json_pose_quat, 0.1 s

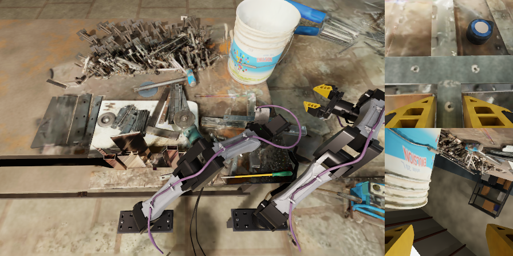R 420 -434 213, 69 68 -23, -71 61 -34, 61. L 375 -252 70, 70 -20 -69, -16 -98 12, 21. Camera -41 41 810, 48 -1 -88, -1 -100 0
{"right": {"position": [0.420, -0.434, 0.213], "rotation": [0.606, -0.423, 0.661, 0.127], "gripper": 0.061}, "left": {"position": [0.375, -0.252, 0.070], "rotation": [0.089, 0.917, -0.050, 0.385], "gripper": 0.021}}

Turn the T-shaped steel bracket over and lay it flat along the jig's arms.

{"right": {"position": [0.417, -0.441, 0.187], "rotation": [0.585, -0.419, 0.681, 0.136], "gripper": 0.062}, "left": {"position": [0.376, -0.236, 0.061], "rotation": [0.022, 0.920, -0.054, 0.388], "gripper": 0.000}}
